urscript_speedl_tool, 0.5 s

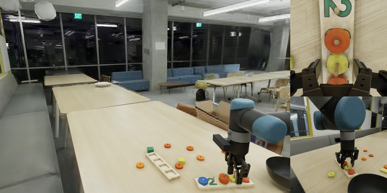R 342 475 648, 0 100 -1, -7 1 100, 52. Camera 509, 0 23 97, 100 1 0

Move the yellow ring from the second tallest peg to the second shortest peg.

speedl(in_tool([-0.002, -0.001, 0.000, -0.01, 0.01, 0.00]), a=5)
rq_move(219)
